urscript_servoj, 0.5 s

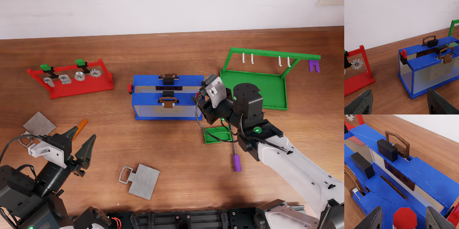R joints 18 81 41 11 -21 -12, 369 -67 170, 66 59 -46, 67 -74 1, 38. L joints 39 32 28 -24 64 27, 232 251 249, 88 -43 -20, -44 -90 -1, 50. Camera 72 27 797, 35 -1 -94, -4 -100 0
servoj([0.3104, 1.4092, 0.7106, 0.1935, -0.3681, -0.2093]) # right
rq_move(148) # right
servoj([0.6877, 0.5613, 0.4949, -0.4250, 1.1150, 0.4695]) # left
rq_move(116) # left

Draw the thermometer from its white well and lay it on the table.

servoj([0.3053, 1.3820, 0.7052, 0.1889, -0.3698, -0.2108]) # right
rq_move(255) # right
